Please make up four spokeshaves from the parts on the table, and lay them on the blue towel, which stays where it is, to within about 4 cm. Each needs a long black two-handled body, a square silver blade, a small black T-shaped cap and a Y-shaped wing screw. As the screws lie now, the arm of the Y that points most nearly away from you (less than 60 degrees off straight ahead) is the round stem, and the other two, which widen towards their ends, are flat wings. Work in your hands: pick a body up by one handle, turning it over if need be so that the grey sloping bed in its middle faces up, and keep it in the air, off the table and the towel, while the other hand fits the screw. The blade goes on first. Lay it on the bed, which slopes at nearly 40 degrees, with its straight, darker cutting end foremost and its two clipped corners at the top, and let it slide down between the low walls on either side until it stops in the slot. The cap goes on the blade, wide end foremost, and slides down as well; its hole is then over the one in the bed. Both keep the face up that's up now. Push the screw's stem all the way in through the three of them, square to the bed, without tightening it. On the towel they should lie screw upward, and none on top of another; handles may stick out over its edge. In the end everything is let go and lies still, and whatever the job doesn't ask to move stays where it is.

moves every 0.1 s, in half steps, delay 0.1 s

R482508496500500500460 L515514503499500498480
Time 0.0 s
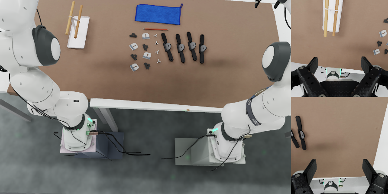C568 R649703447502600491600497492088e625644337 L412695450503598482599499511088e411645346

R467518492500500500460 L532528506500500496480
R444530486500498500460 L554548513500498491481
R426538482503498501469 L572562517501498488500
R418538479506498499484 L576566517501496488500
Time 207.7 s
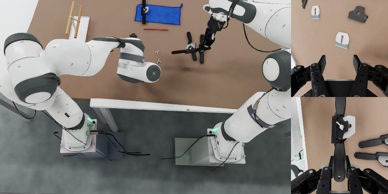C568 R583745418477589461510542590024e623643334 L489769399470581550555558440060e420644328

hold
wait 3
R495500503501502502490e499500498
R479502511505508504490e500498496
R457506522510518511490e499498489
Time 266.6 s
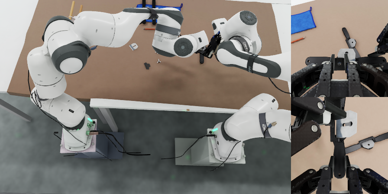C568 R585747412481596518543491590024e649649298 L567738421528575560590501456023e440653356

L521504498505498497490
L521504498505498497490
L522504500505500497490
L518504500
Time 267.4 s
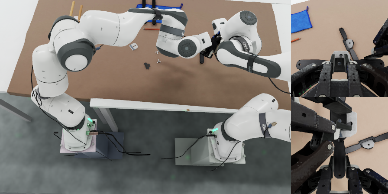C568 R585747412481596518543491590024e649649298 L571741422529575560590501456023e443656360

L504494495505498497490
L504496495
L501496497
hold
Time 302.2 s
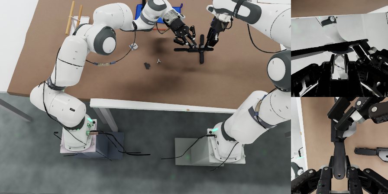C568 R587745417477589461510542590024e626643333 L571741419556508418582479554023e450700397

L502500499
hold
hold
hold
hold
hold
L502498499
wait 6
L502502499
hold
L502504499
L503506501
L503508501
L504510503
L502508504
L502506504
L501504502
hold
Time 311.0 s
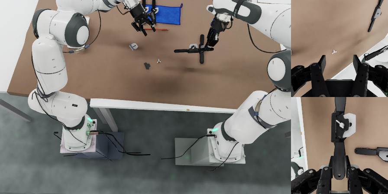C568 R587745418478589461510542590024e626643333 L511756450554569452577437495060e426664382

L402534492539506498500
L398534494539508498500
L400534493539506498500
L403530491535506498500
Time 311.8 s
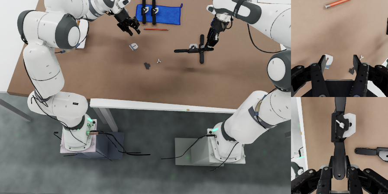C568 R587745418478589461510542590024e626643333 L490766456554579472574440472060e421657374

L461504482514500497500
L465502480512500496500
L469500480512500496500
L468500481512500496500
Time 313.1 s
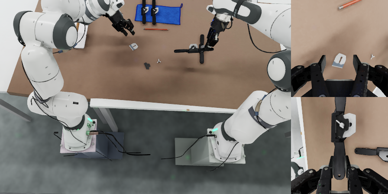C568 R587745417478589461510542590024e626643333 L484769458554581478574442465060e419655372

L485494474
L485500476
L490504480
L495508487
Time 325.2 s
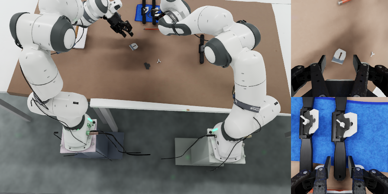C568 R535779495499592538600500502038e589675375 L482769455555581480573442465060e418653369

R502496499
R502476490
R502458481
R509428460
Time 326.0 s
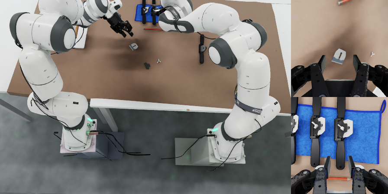C568 R536764491499592539600500502038e592667369 L482769455555581480573442465060e418653369

R553474406490502498500
R557488406488504499500
R561496404488504499500
R567500398489504501500
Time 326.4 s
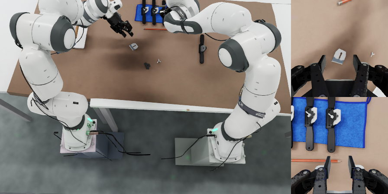C568 R542760482500593537600500500038e597659361 L482769455555581480573442465060e418653369

R555498414491502500500
R556494411492502502500
R559494409493504504500
R565496404491504505500
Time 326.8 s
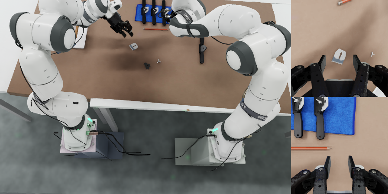C568 R551760471502594533600498498038e601653354 L482769455555581480573442465060e418653369

R553496419493502504500
R556494415493502504500
R557494413493502504500
R565496404491504505500
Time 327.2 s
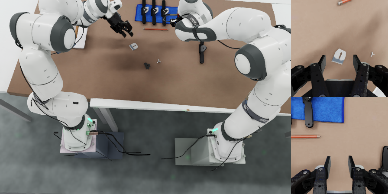C568 R559760462503595530600498496038e606649347 L482769455555581480573442465060e418653369

R553496419494502505500
R554494416494502505500
R557494413492502506500
R564496405492502506500
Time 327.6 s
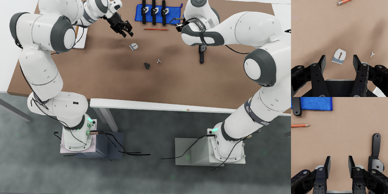C568 R566759453504596528600498494038e611645340 L482769455555581480573442465060e418653369

R551496420492500506500
R553494415492500506500
R556494411491500505500
R563494403491500505500
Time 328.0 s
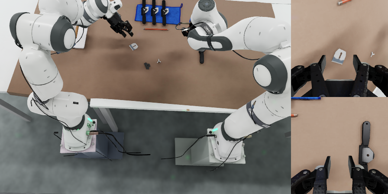C568 R574759445504597526600498491038e616643333 L482769455555581480573442465060e418653369

R551494415491498505500
R556498411491498505500
R558502407491498505500
R560506406491498505500
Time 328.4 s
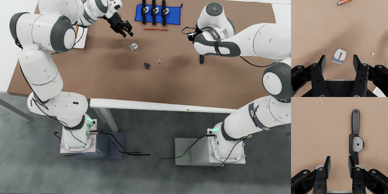C568 R581759436504597524599499489038e621642325 L482769455555581480573442465060e418653369

R549506421491496505500
R540514433493496504500
R532522443493496504500
R527528452493496504500
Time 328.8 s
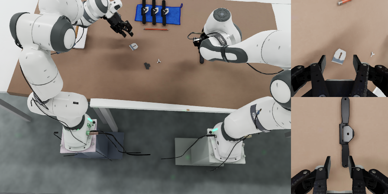C568 R587761429504598522599499489038e625641319 L482769455555581480573442465060e418653369

R525528460495496503500
R518520469497496504500
R511518477498496505500
R507516483498494505500
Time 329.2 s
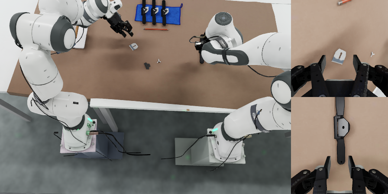C568 R590764426504598520599498488038e625642318 L482769455555581480573442465060e418653369

R506518486500494504500
R505522488499496503500
R506526490
R506526490
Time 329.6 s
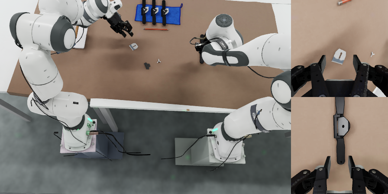C568 R590765425503598520599499488038e625642318 L482769455555581480573442465060e418653369

R505522493
R505518493
R504514494
R504512494
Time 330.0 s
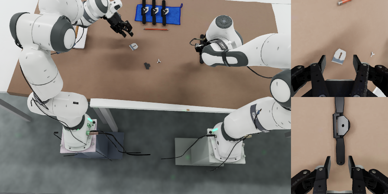C568 R590767425503598520599499488038e625641319 L482769455555581480573442465060e418653369

R504512494
R504510494
R501508493
R497504495
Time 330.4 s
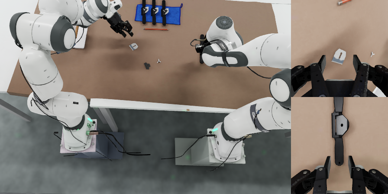C568 R591768425503598520599499490038e624641319 L482769455555581480573442465060e418653369

R496500497
hold
hold
hold
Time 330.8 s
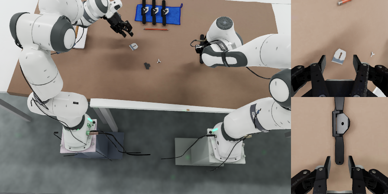C568 R591769424503598519600499490038e624641319 L482769455555581480573442465060e418653369

hold
R500516504
R499532507
R501534506
R501540506
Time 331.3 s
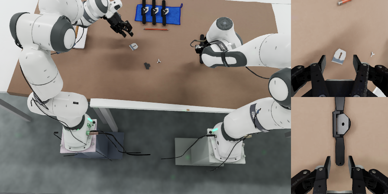C568 R591770425502598520599500490038e623642321 L482769455555581480573442465060e418653369

R502538508
R502534508
R501528506
R501524506
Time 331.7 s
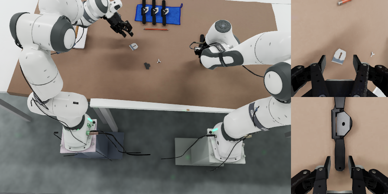C568 R591776425502598519599500490038e621642326 L482769455555581480573442465060e418653369

R501522506
R501516506
R501516506
R501516506
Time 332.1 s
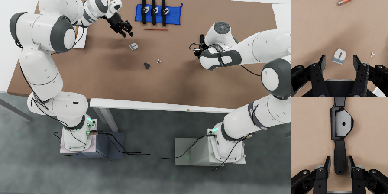C568 R591778426502598519599500490038e620642328 L482769455555581480573442465060e418653369

R501514506
R501510506
R500506504
R500502504
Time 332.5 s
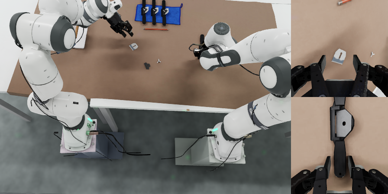C568 R591780426502598519599500490038e619642330 L482769455555581480573442465060e418653369

R500500504
R501500506
R503500505
R503500505
R500500504
R500500504
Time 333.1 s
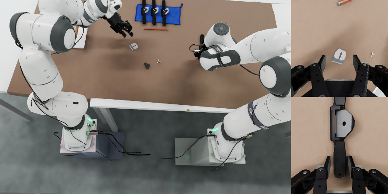C568 R591780426502598519600500491038e619642330 L482769455555581480573442465060e418653369

R497500504
hold
hold
hold
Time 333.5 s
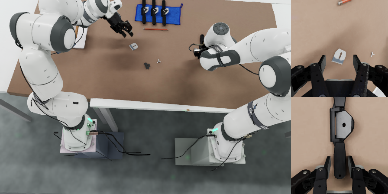C568 R591780427502598520600500490038e619642330 L482769455555581480573442465060e419653369

hold
R499500498498500501462 L508502494507510510500
R500500500498500501462 L513502486514520518500
R500500500498500501464 L520502481518526527500
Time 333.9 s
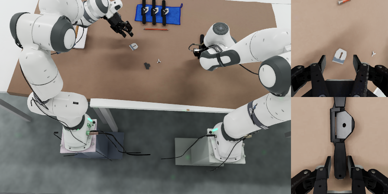C568 R591780427502598520599500490030e619642331 L482770454552583480574444462060e419653368

R501500497498500501476 L523496479522530529500
R501500497498500501476 L521492480523530531500
R501500497498500501476 L515492481524532530500
L511496481523532531500
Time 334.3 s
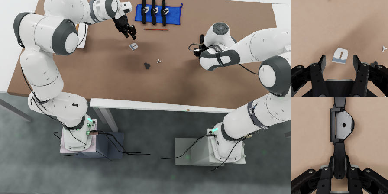C568 R591780427502598520599500490024e619642331 L486770452533593483574464443060e423653366

L508500480524530533500
L507506478524530533500
L506508477523530531500
L505516475523532531500
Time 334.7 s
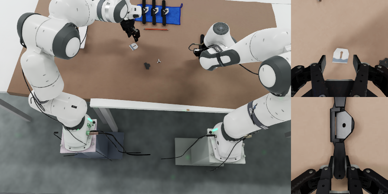C568 R591780427502598519599500489024e619642331 L488771450516598490568482429060e425652364

L502520477523530531500
L497530481515520521500
L495536485508512512500
L488540490502504504500
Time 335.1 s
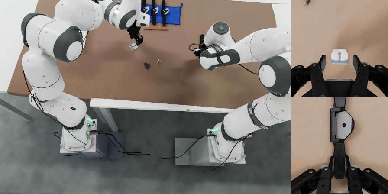C568 R591780427502598519599500490024e619642331 L491773448501600500559499419060e428652362

L485534497
L487534500
L490534503
L491534505
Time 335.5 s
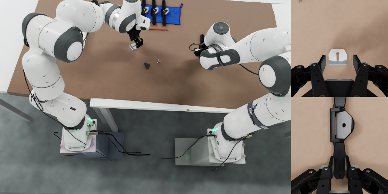C568 R591780427502598519599500490024e619642331 L490777446501600500558500419060e428652362

L491530505
L489530505
L489532505
L489532505
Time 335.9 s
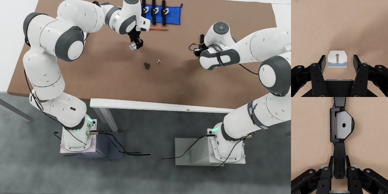C568 R591780427502598519599500490024e619642331 L490779446501600500558500418060e429653364

L491528505
L491522505
L491518505
L491516505
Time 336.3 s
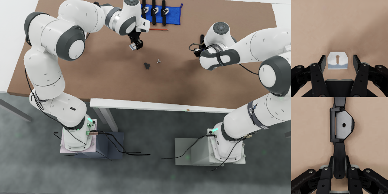C568 R591780427502598519599500490024e619642331 L490781446501600500558500418060e429653365

L491514505
L493514504
L495510503
L496506502
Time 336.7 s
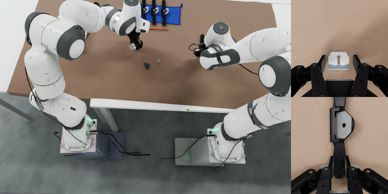C568 R591780427502598519599500490024e619642331 L490782447500600500558500419060e429654365

hold
hold
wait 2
R500486500 L500500500500502500460
R500472500 L502500499500502500460
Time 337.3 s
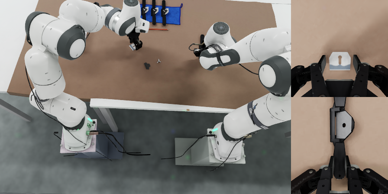C568 R591780427502598519599500490024e619642330 L489783447500600500558500419059e429654366

R500446500 L502500499500500500460
R499422503 L500500491498500501460
R497408508507484501490 L500498491498500501460
R497404511509468500490 L500500491498500501460
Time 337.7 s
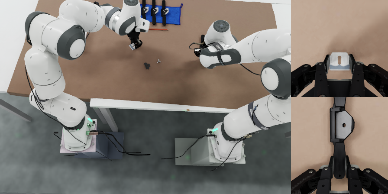C568 R591775425503599516600499491024e621642326 L489782448500600501558500419044e429654366

R498412505509456500490 L500500491
R500422504509450500490 L500500491
R501430502509448500490 L500498491
R501434497509448500490 L500498491
